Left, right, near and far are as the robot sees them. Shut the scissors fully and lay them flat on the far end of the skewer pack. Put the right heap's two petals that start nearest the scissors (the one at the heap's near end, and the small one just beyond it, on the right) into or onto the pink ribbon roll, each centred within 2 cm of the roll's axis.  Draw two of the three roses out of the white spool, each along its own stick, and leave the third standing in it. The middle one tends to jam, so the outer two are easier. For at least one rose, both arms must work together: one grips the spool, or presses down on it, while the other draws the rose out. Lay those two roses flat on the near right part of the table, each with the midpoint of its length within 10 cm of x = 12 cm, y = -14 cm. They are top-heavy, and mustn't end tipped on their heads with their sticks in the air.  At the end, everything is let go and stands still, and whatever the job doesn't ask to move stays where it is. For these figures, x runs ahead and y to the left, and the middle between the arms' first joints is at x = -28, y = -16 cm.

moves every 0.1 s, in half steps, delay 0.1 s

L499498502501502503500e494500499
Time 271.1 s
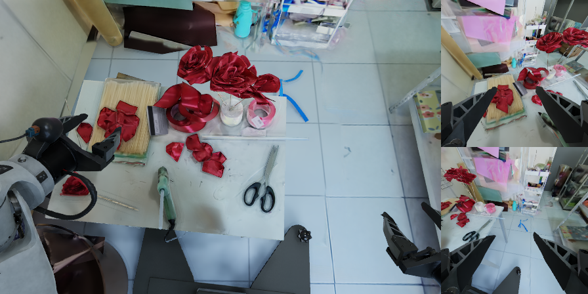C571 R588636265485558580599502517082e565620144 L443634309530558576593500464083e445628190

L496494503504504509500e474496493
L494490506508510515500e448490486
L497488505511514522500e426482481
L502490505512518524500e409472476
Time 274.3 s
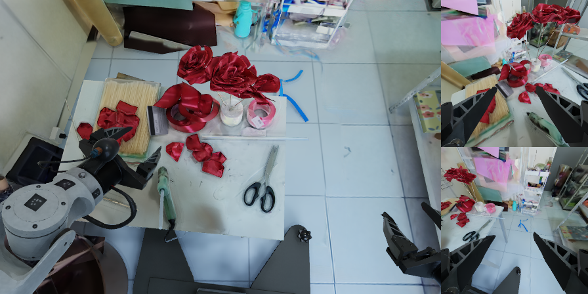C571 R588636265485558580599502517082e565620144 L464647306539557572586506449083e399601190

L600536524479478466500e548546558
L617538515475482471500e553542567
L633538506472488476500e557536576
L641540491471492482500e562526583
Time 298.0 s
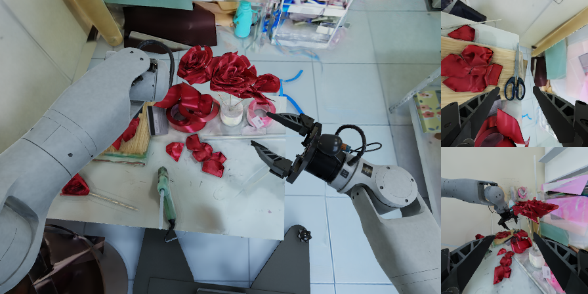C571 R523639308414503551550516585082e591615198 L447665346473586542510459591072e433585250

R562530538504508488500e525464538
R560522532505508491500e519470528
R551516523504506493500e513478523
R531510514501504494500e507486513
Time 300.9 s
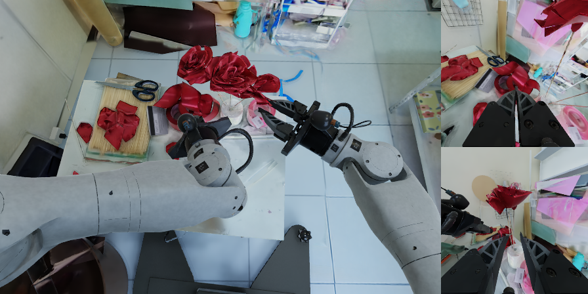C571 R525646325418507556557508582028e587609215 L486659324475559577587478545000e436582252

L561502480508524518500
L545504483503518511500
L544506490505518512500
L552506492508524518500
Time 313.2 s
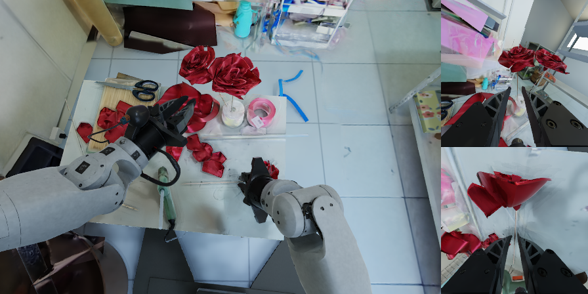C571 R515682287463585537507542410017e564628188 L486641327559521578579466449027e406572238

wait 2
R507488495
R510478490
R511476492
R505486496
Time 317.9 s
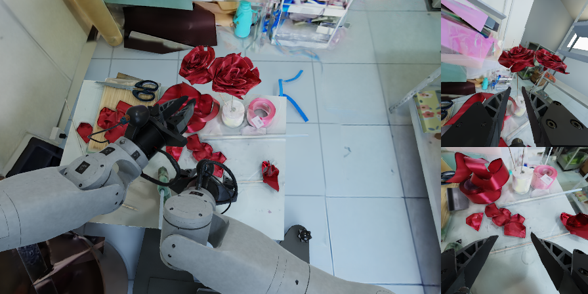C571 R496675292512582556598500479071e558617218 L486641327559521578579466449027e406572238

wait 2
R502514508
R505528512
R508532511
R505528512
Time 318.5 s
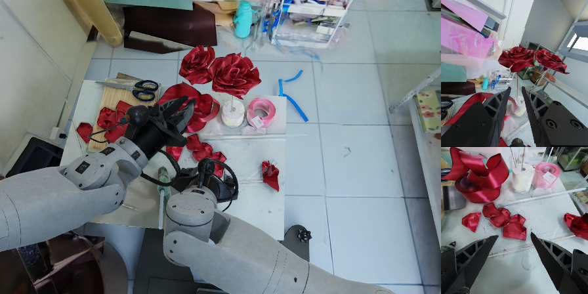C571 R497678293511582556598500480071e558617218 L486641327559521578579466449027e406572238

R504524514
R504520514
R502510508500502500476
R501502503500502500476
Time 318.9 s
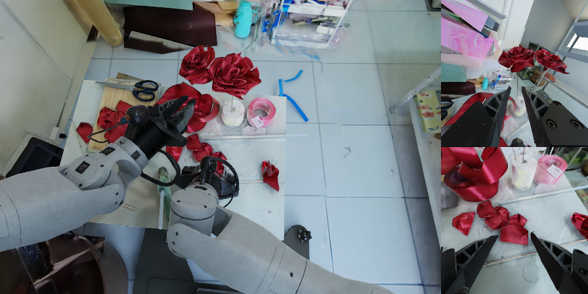C571 R498683296512582556598500480066e557616218 L486641327559521578579466449027e406572238

R499498502502500501487
R501500503500500500494
R500500500500500500494
R500500500500500500494
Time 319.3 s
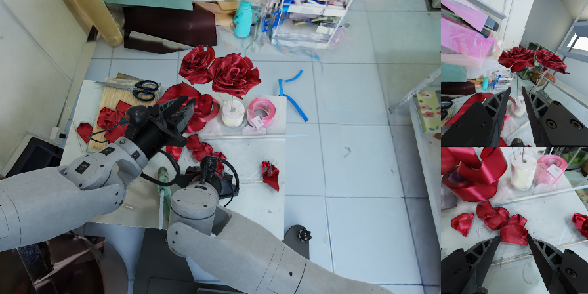C571 R498683296512582556598500480054e557616218 L486641327559521578579466449027e406572238

R500500500500500500504
hold
R501482503
R503462504
R503454506
R503458506
R503476504
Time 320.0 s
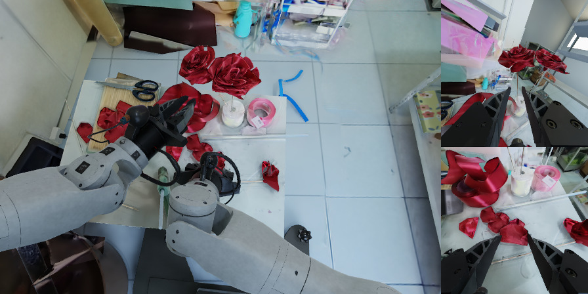C571 R498676296512582556598500480054e558616219 L486641327559521578579466449027e406572238

R501490503
hold
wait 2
R513484514
R524466527502498501500
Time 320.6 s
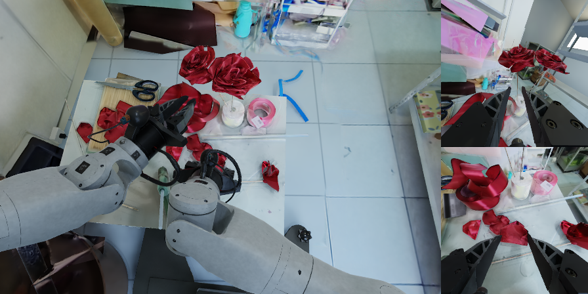C571 R499674297512582556598500480054e559615220 L486641327559521578579466449027e406572238

R537466545504494502500
R543478550502490501500
R544484549500492500500
R542492548502492501500
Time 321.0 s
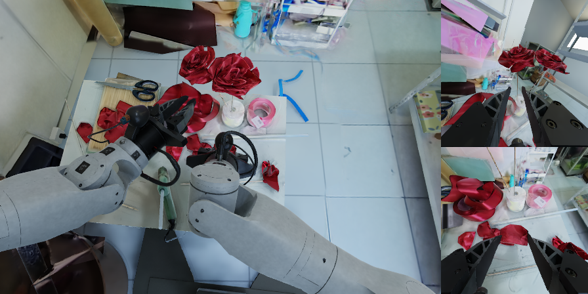C571 R506669305508582557599501485054e566612222 L486641327559521578579466449027e406572238

R549502549502490501500
R555506545500492500500
R552496546500492500500
R553490549499490497500
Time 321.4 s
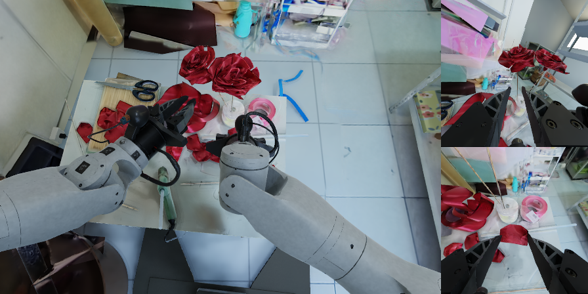C571 R515669315503581558600502493054e572608225 L486641327559521578579466449027e406572238

R552486546499492497500
R547488552500492500500
R544492558500490500500
R542494549501494498500
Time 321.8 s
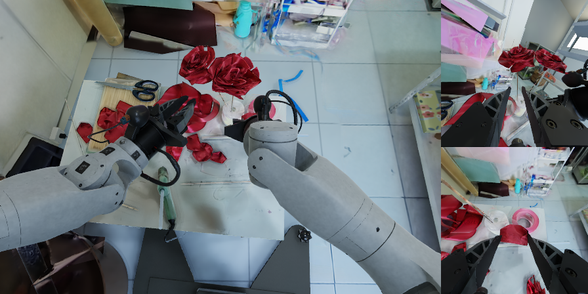C571 R524667325498582557600502501054e577603228 L486641327559521578579466449027e406572238

R532510542501494498500
R526524537499492497500
R522520523
R510518512
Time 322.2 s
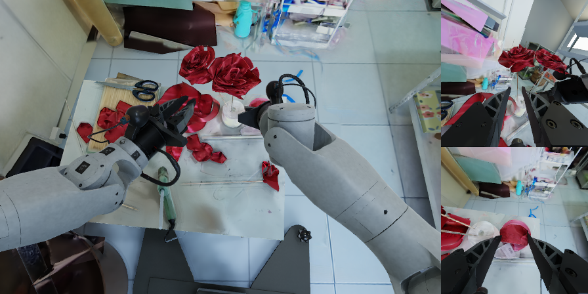C571 R530669333496582558600501505054e577599231 L486641327559521578579466449027e406572238

R501524507
R503518504500498500514
R503508499500498500514
R502502501500500500510
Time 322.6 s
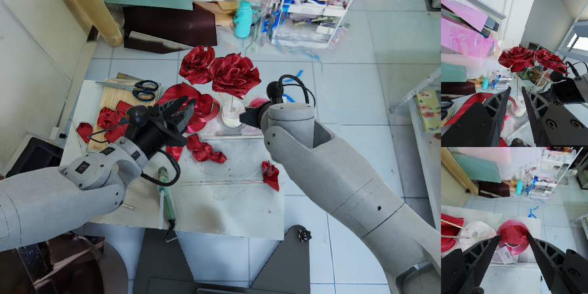C571 R531672334496582557600501506061e576599232 L486641327559521578579466449027e406572238

hold
hold
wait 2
R499488493
R501478485
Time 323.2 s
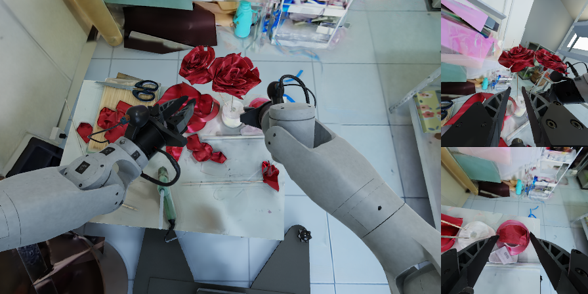C571 R531672334496582557600500506067e576599231 L486641327559521578579466449027e406572238

R501476482
R499478481
R499486488
R500496496
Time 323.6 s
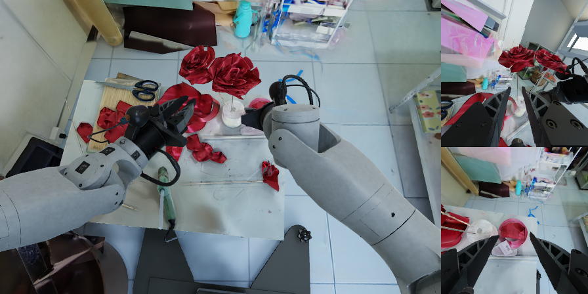C571 R531667331496582558600500506067e580599230 L486641327559521578579466449027e406572238

hold
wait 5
R495492488500490500500
R488484476500480500500
R474496468501470498482
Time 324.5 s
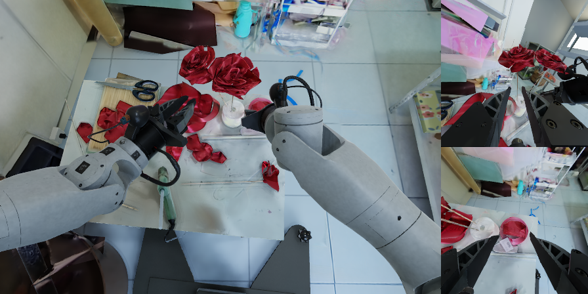C571 R531666329493582557599501511067e582599229 L486641327559521578579466449027e406572238

R462512466501464498482
R458522459501462498490
R458522459501464498500
R460514451500462500500
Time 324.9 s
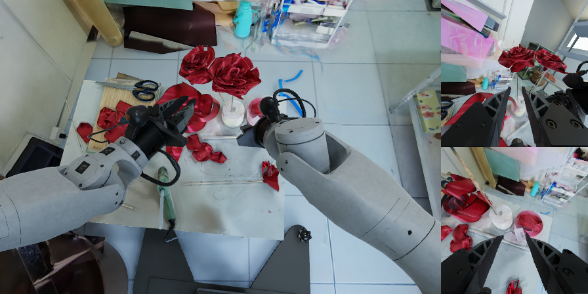C571 R523668321479582554593500536050e588597227 L486641327559521578579466449027e406572238

R461506445500462500500
R469500443500464500500
R468498442500464500500
R484498466501478498500
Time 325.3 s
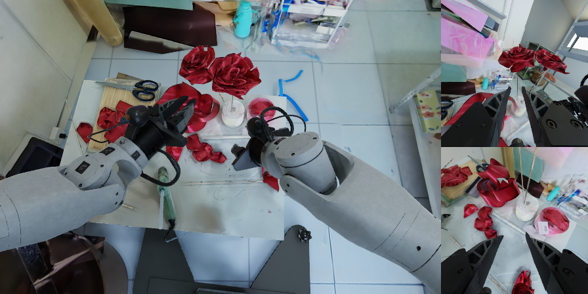C571 R515670310465582546580500560050e592594226 L486641327559521578579466449027e406572238

R480502473500482500500
R477506472502478501500
R481506472500478500500e505482507
R488504480500484500500e502484508
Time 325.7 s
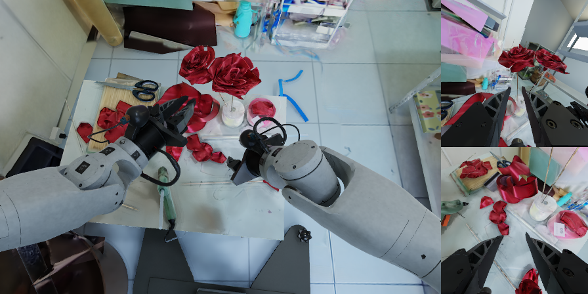C571 R511671303458582540570500572050e594592226 L486641327559521578579466449027e406572238

R489506494503490499500
R488512496500494500500
R489512499500494500500
R493510501
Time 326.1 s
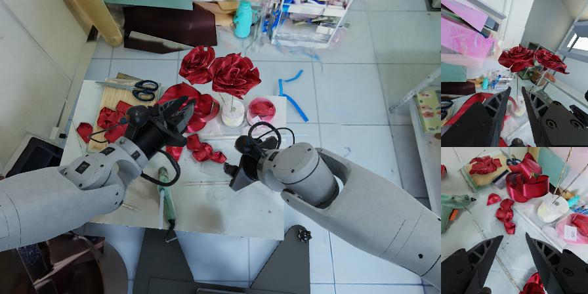C571 R508672301455581537564500577050e594590227 L486641327559521578579466449027e406572238

R495510502500496500500
R493510501500494500500
R495510502
R493506501500496500500
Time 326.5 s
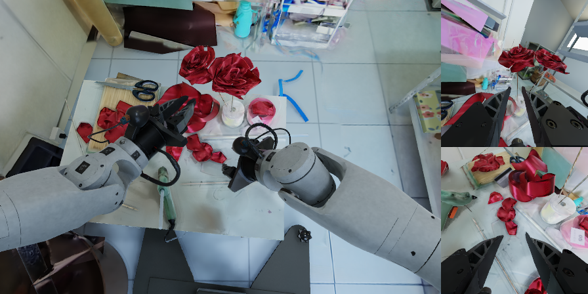C571 R507674301454582536562500579050e593591228 L486641327559521578579466449027e406572238

R496504500
hold
hold
hold
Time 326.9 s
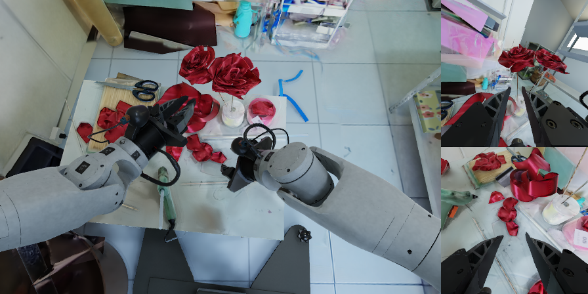C571 R506675301454582535561500579050e591591229 L486641327559521578579466449027e406572238

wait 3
R493514505500496500500
R485526508500490500500
R485530510501492498500
R489528512
R487526507
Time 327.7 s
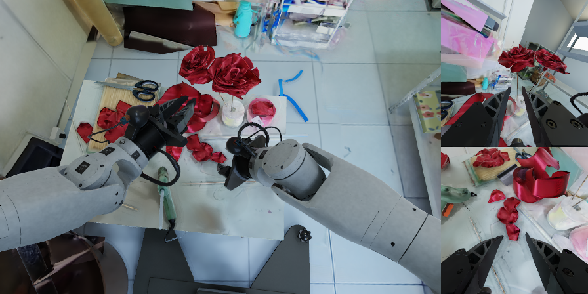C571 R503679303452581533557500582050e587592231 L486641327559521578579466449027e406572238

R488526505
R495516502498498499470
R500506500498498499470
R502500501500500500482
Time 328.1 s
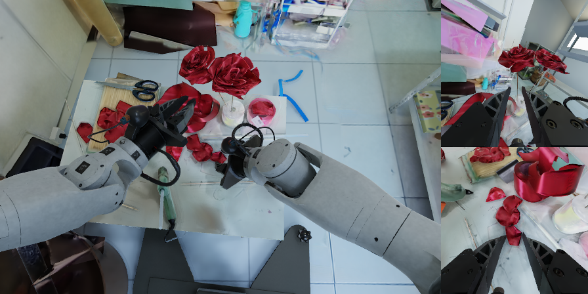C571 R501683304452582532556500583031e584593232 L486641327559521578579466449027e406572238

R500500500500500500495
R500500500500500500495
R500500500500500500495
R500500500500500500505
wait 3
R502482501
R504464505
R504454509
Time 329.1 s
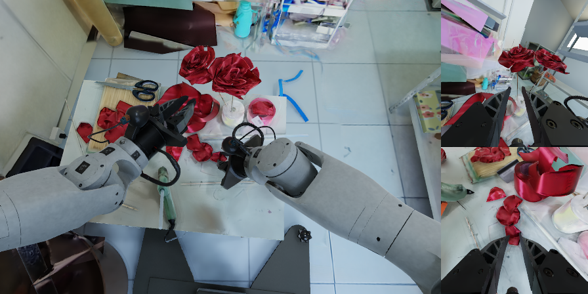C571 R502681303452582532556500583025e584592232 L486641327559521578579466449027e406572238

R503454506
R501472503
R500490504
R500500500
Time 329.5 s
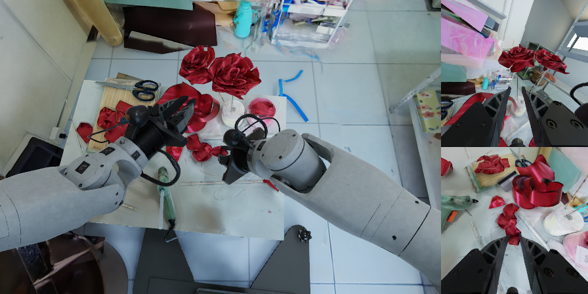C571 R502674305452582532556500583025e587589233 L486641327559521578579466449027e406572238

hold
R513482514500502500500 L513500500
R524462527 L526498498
R539462546502506501500 L526504503
R545476551501510503500 L519510508
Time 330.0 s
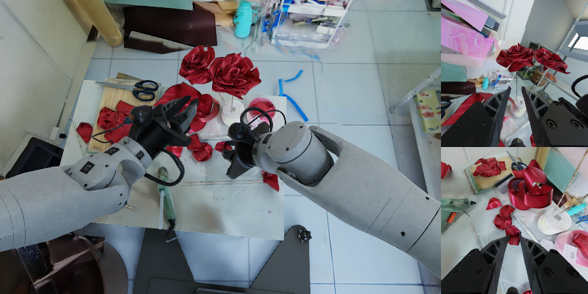C571 R506670308452582533557500582025e588587233 L489642327559521578579466449027e407573239

R548488551500512500500 L506514514
R550492552500512500500 L503510515
R549494553498510499500 L508506515
R551496552498510499500 L508506515
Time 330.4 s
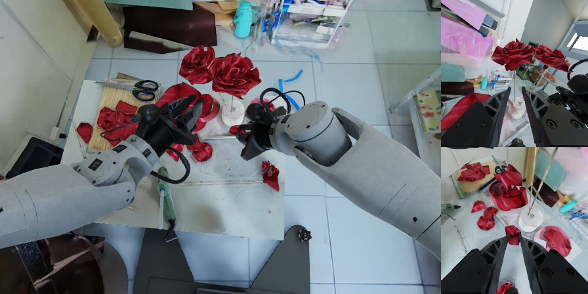C571 R515668318455582536563501578025e588585234 L491643329559521578579466449027e410574240

R549486553500512500500 L503504511
R550480550501512498500 L499502506
R542476545502510501500 L498502504
R538492543502510501500 L498502504
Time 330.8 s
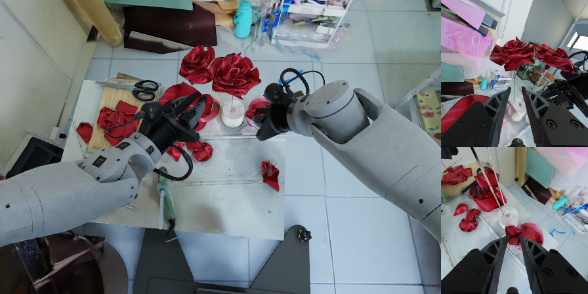C571 R525665328458582539568501573025e586583236 L492644331559521578579466449027e411575241

R536508539500510500500
R523508524501506498500
R512516511
R505526507
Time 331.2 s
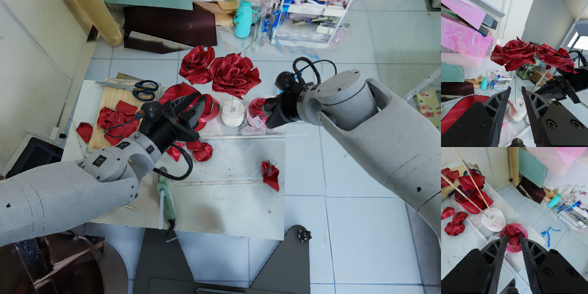C571 R531666335460582542572500569025e584583238 L492644331559521578579466449027e411575241

R504522502
R503508499500502500518
R500500500499500502518
R498502499499500502511
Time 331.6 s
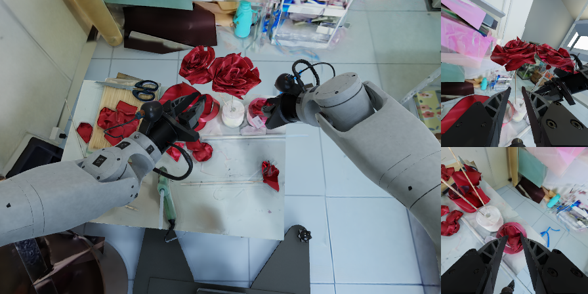C571 R531668335460582542572500569035e582584238 L492644331559521578579466449027e411575241

R502502501
hold
hold
hold
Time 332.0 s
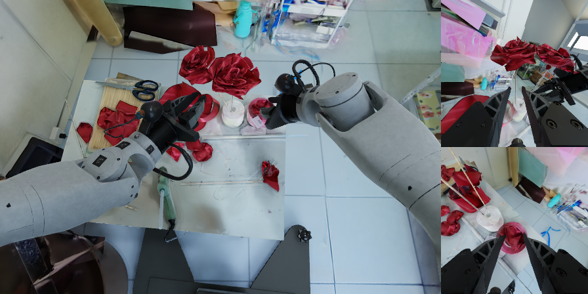C571 R531669335460582542572500569041e582584238 L492644331559521578579466449027e411575241

R505492496
R508484493
R508482493
R502486496
R502490496
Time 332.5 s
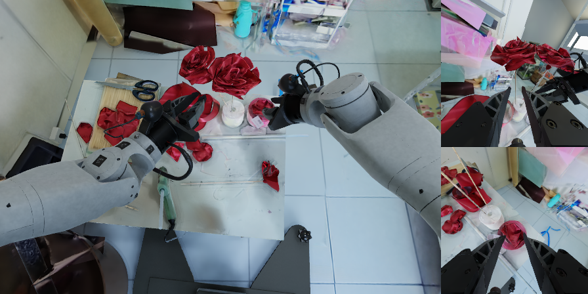C571 R532666334460582542572500569041e585583237 L492644331559521578579466449027e411575241

R504490497
R505488498
R504488497
R504488497
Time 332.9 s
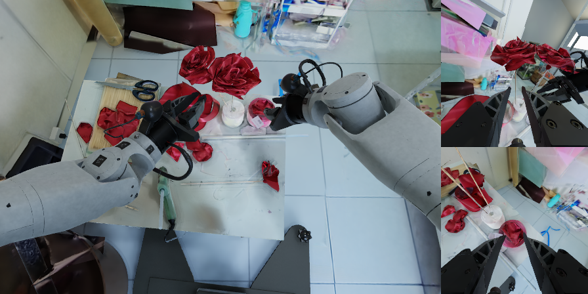C571 R533665333460582542572500569041e587582236 L492644331559521578579466449027e411575241

R504492497
R502494501
hold
hold
